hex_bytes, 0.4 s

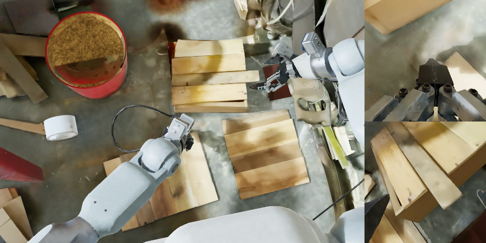R 218 1318 419, -67 74 8, 47 34 82, 101. L 10 1422 275, 22 89 41, 88 0 -47, 0. Camera 1440, 0 98 21, 100 0 0

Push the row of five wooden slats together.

80280F7F87F28008030007BD8158517FD806800FFF
